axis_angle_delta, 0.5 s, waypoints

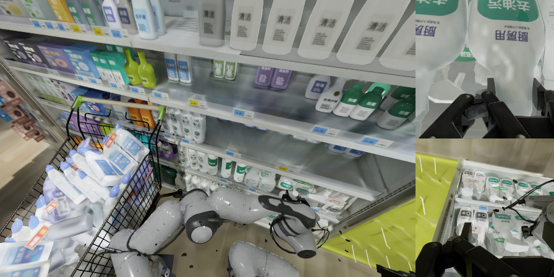R -16 -630 454, 40 -7 -91, 16 99 0, 88. L 352 -509 212, 91 -22 -35, 22 97 -6, 47. Camera -88 -55 1134, 68 3 -73, 3 -100 -1

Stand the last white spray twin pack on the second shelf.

right position: 0.0 -0.1 0.0; rotation: -0.09 -0.51 0.85 0.6; gripper: 8.9
left position: 1.4 0.6 2.7; rotation: -0.06 -0.97 0.21 5.9; gripper: 0.8
